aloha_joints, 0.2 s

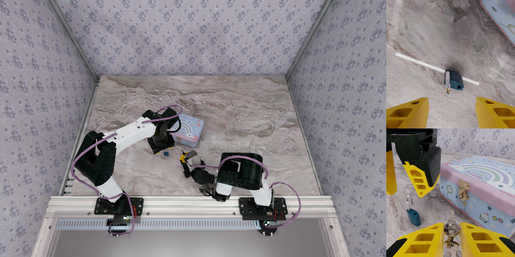R joints 75 115 23 83 44 6, 205 27 71, 85 52 -13, 52 -85 2, 14. L joints -36 96 66 -58 0 -60, 240 126 69, 3 -2 -100, 40 -92 3, 42. Camera -164 -8 945, 50 0 -86, 0 -100 0
[-0.635, 1.669, 1.161, -1.016, 0.003, -1.046, 0.46, 1.315, 2.015, 0.399, 1.447, 0.760, 0.097, 0.15]

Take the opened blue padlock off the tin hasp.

[-0.636, 1.719, 1.128, -0.975, 0.002, -1.083, 0.46, 1.315, 2.015, 0.399, 1.447, 0.760, 0.097, 0.08]
